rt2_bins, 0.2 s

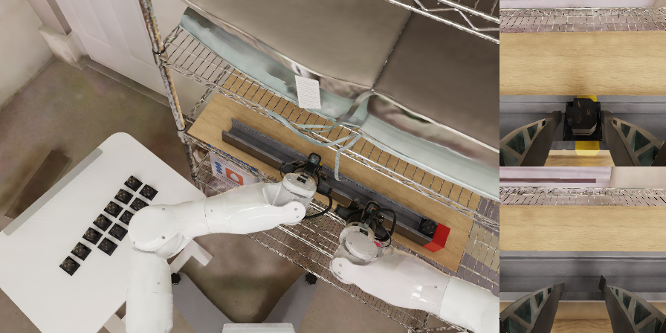R 404 -317 239, 70 -40 -58, -50 -86 -1, 40. L 508 -173 259, 62 -36 -70, -49 -87 1, 44. Camera 72 22 1206, 43 -2 -90, 0 -100 2

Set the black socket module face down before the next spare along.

0 128 128 128 128 128 128 138 135 125 121 128 128 128 131
